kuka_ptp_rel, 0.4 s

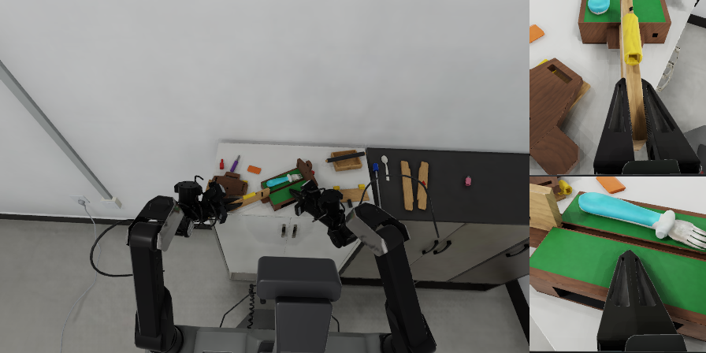R joints 29 135 -53 -68 13 -6, 456 -29 42, 70 67 -25, 69 -72 0, 0. L joints -7 120 -40 -50 -51 26, 398 152 58, 43 -84 -34, -89 -46 1, 10. Camera -84 50 927, 56 2 -83, 3 -100 0

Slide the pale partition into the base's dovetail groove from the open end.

R: PTP_REL {A1 0.04, A2 -0.05, A3 0.16, A4 -0.12, A5 -0.04, A6 0.01}
L: PTP_REL {A1 -1.50, A2 0.89, A3 -1.07, A4 -1.02, A5 1.46, A6 -1.10}
L: GRIP(7.4)
